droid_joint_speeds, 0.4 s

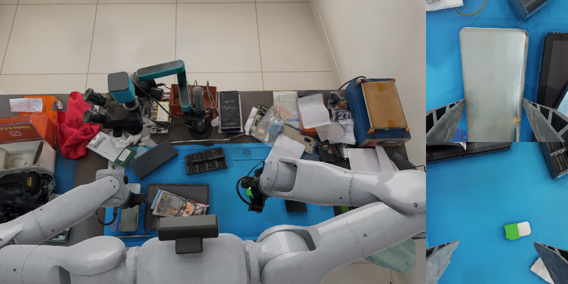R joints 46 -24 -82 -137 59 38 11, 224 -189 93, 5 21 -98, 97 -26 0, 81. L joints 56 -13 -18 -127 -132 34 65, 223 241 24, 0 1 -100, -2 -100 -1, 64. Camera -10 -39 1192, 37 -2 -93, -6 -100 0

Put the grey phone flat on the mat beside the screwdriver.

[0.00, 0.00, 0.00, 0.00, 0.00, 0.00, 0.00, 0.00, 0.02, -0.01, 0.01, 0.03, 0.04, -0.01, -0.04, 0.72]
